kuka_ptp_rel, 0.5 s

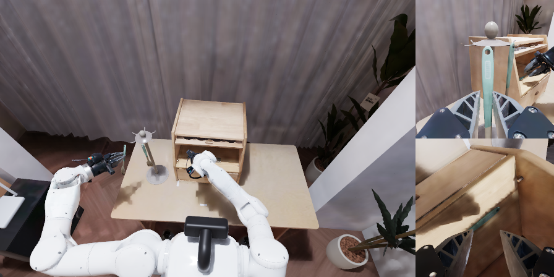R joints -41 -86 41 -91 -70 -3 85, 538 88 229, 59 23 -77, 39 76 52, 37. L joints -43 10 47 -76 -74 -1 -62, 448 449 337, 73 -65 -21, -67 -75 0, 12. Camera -120 -8 1198, 64 3 -77, 6 -100 2

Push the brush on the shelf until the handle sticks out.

R: PTP_REL {A1 0.22, A2 -0.92, A3 -0.69, A4 2.76, A5 -0.51, A6 0.04, A7 -2.03}
R: GRIP(0.0)
L: PTP_REL {A1 -0.12, A2 1.82, A3 -1.75, A4 -3.36, A5 1.23, A6 2.55, A7 2.98}
L: GRIP(0.0)
